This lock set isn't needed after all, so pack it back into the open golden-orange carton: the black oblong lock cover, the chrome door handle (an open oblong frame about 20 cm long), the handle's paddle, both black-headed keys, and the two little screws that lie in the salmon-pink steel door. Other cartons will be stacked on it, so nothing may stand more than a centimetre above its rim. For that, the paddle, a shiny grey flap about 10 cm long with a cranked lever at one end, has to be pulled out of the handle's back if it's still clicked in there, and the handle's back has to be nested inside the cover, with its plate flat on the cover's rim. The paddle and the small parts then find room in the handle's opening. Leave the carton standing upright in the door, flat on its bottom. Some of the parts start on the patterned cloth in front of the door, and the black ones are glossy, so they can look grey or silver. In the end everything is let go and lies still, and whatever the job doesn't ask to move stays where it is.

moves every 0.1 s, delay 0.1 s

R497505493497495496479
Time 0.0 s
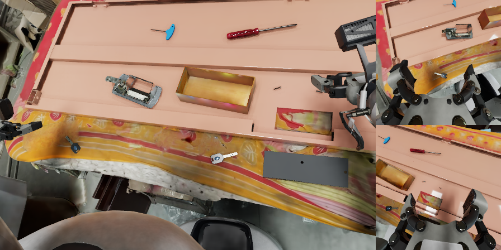C564 R544634327485559579598501517121e552644214 L347628322538561570587502451121e337632214

R493510485495490493479
R490517475491484488486e528474479
R487522468488479484500e536463476
R488526464486477480500
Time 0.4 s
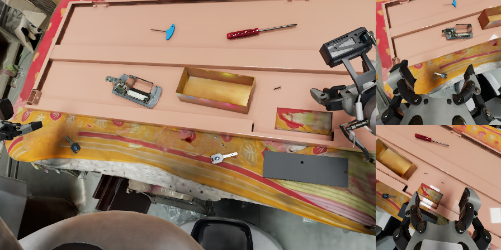C564 R540639320479568571593493535101e558638210 L347628322538561570587502451121e337632214

R487527463486476480500
R485525463486476481500e528458490
R485525463486476482500e530450493
R487526462486475481500
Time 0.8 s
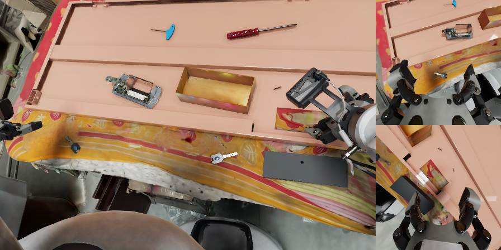C564 R534649306479585549572480566101e569624205 L347628322538561570587502451121e337632214

R486526463486476481500
R486524464487477482500e523436516
R487522465487476482500e517449521
R494519469488480483500
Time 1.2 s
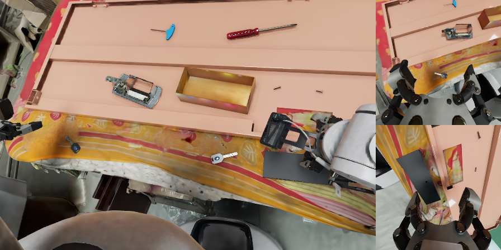C564 R527659291488596527541480589101e577607209 L347628322538561570587502451121e337632214

R491514476491483486500
R487508487496488493500e500499516
R494504493498492495500
R499501497499496497500
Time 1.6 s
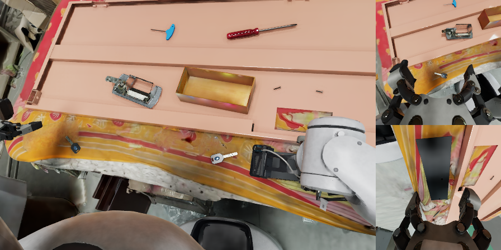C564 R524665282500599514518486597101e578604215 L347628322538561570587502451121e337632214

hold
hold
hold
hold
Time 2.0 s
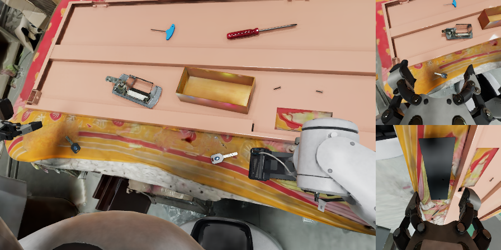C564 R524665282501599514516486598101e578604217 L347628322538561570587502451121e337632214

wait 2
R501511501499500499500
R500521502498501499500
R498527501497501499500 Le490486489
R498529501 Le487481486
R498523500 L499502498
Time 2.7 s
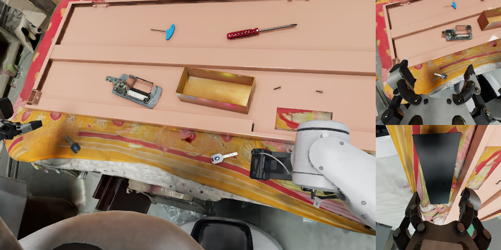C564 R525673283504599512516488598101e577607218 L347628322538560570587503451121e335630212

R498517499
R498511499e501496505 Le492487492
R498509499e502493505 Le490484490
R502503501500500499460 L499502499
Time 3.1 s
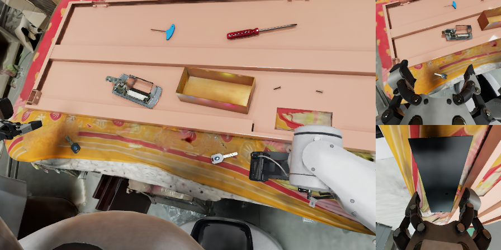C564 R524679282503599511516489598101e576609219 L347628322538560570587502451121e333626209

R501501501500500500460
R500500501500500500460
R500500501500500500460
R500500501500500500460
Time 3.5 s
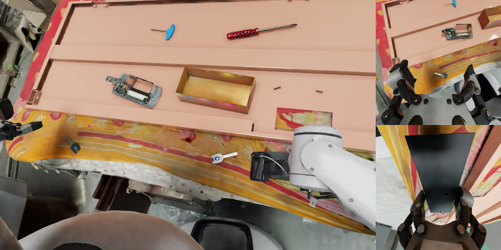C564 R524679282504599511516489598076e576608220 L347628322538561570587503450121e331624208

R500500500500500500460
R499484500
R499468500
R494448508503499504490 L517500498504506497460
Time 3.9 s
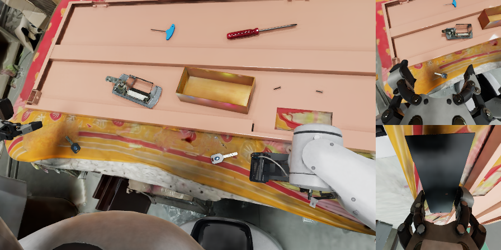C564 R524676281504600509515491598076e577606220 L347628322538561570587503451121e332624208

R489438510505498508490 L533501497507512495460e506505494
R475446518509495518490 L556503495511520491460e511511495
R461460523512492528490 L570504493514525489460
R456473521511491531490 L575505492515526488460
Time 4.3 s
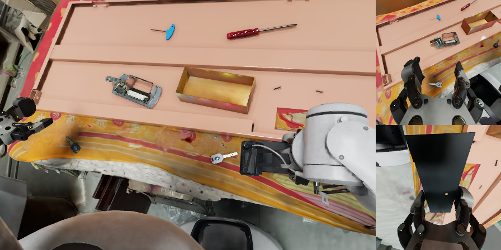C564 R514655285481597516511486598076e579598218 L363628321558547567575503433070e334627207

R457480519510491531490 L576503493515527488465
R455483518509491532490 L576503494515527487481
R455483518509491532490 L576502494515527487493
R453484517509490532490 L583508488516532488500e461464541
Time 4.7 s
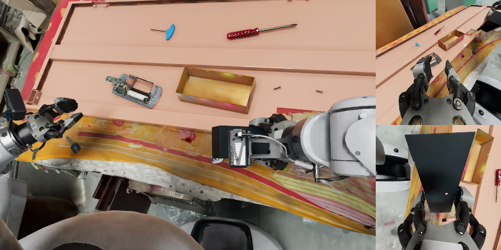C564 R494645294437574524506474596076e579596215 L391627320583522551550510414029e338633213

R450484516509489533490 L594511483518537487500e477481561
R450484516508489534490 L599510481520539486500e497499577
R449483517508490534490 L601509480521540486500e518513586
R455485515507491530490 L589508482518536488500e531517581
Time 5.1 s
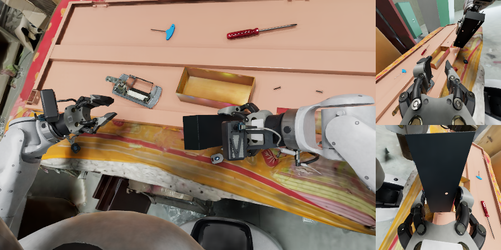C564 R475638300408534519505463593076e575609221 L418628318598501521520524405029e333628229

R461485513506492526490e475539528 L576505486515530490500e537514573
R473489510504495518490e482523522 L549501494510518494500
R482492507503497512490 L528500499506509497500
R491494504502499506490 L513500500502504498500
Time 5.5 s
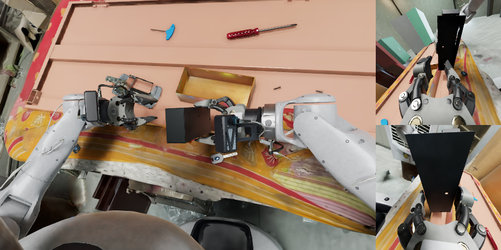C564 R462634305401504511509458590076e567624230 L443630313598488486492541409029e343633252

R496497502 L505500499e498494508
R499498501 Le495493505
R499497501 L501502499
R499497501 L502501499
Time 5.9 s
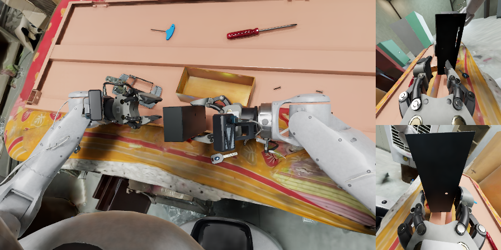C564 R461633305401501511509457590076e566626232 L445630313598486484491542410029e344632255

R499497501
R499497501
R499498501
R500498500
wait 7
L512498501501501497500
L524495501501501494500
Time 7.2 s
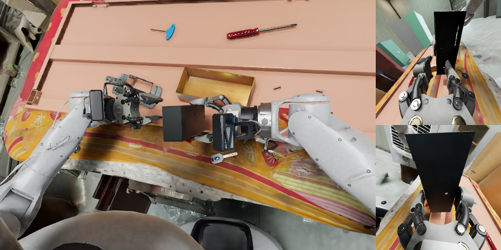C564 R461633305401500511510457590076e566626232 L446630313598486484491542410029e344632256

L528496499500501495500
L527499499500501497500e509498514
Re503493504 L521499499e502492515
Re504492505 L516502498
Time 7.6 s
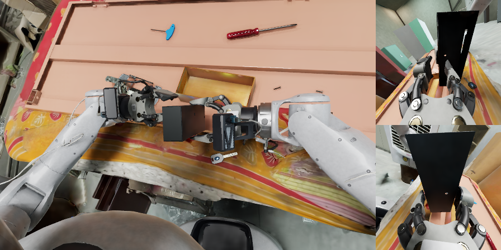C564 R461632305401500511510457590076e566625232 L456628313596479483493544410029e350634259

L507502499500500501471
L502501500499500500471
L499501500499500500484
hold
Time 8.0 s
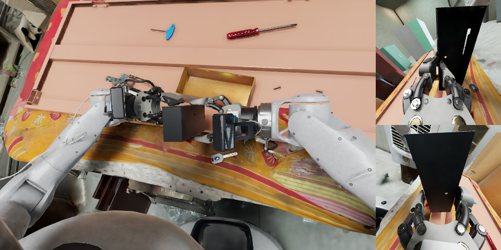C564 R461633305401500511510457590076e567624233 L459628313596480482493544410003e351634261

hold
hold
R500501501500500500522
R500500501500500500522
R500500501500500500519
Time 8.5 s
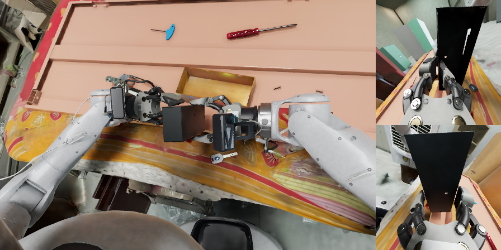C564 R461633305401500511510457590077e567624233 L459628313596480482493543410003e351634261

R499501500500500500505
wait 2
R500502499
R513502498
R525502497
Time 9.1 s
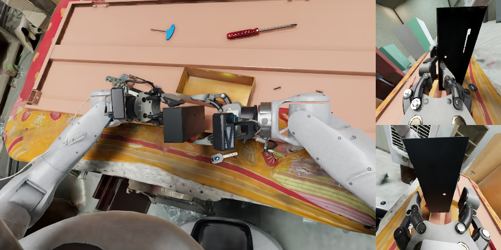C564 R461632305401499511510457590096e567623232 L459629313596480482492543410003e350633262

R545504497 L503502505501499507498e491486509
R558504494 L505505509501498514498e487479514
R564505495499501498460 L507508513501497524498
R562505496499501498460 L509511515501497531498
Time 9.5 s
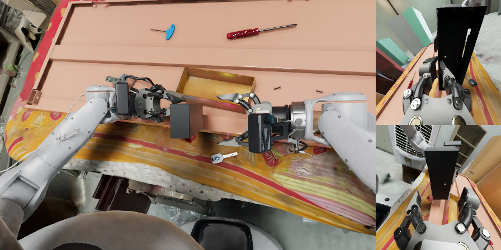C564 R479631303400498510510457590091e572616226 L460632316599495485488541409003e348628265

R552505497499501498460 L510508517502497532498
R543504497499501498460 L510505519502497532498e505463536
R530503498499501499470 L512508517502497533498e511454542
R521503499499501499484 L510509519503497534498
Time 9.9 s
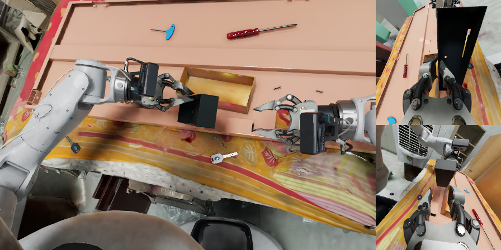C564 R498632301400498510510457590034e576609222 L464638323591541490476531408003e350618276

R510503499 L510509519502497533498
R504503500e502493501 L511509519502497533498
R500502499e502493502 L511509519502497533498
L511509519501497533498
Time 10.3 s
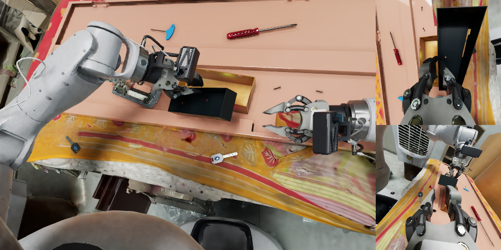C564 R502632301401499510510457590025e576607221 L466642330566575495470520407003e360602290

L509507517502498528498
R500502500 L507506515502498523498
R500502500 L504505511501498516498
L504503508501498511498e530475501
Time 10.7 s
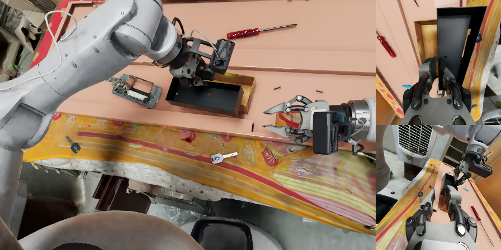C564 R502632301401499510510457590024e577606221 L469646336531595497467507406003e383588298

L501501505501499506498e515480500
L498499504502500503498
L499500502
hold
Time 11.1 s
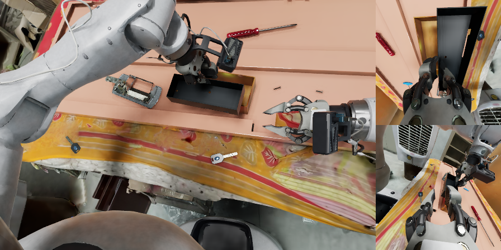C564 R502632301401499510510457590024e577606221 L471647338522598498468505405003e390582298

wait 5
L503503514503500500498
L507507528506500499498
L508518531506500498498
L508526529504500498498
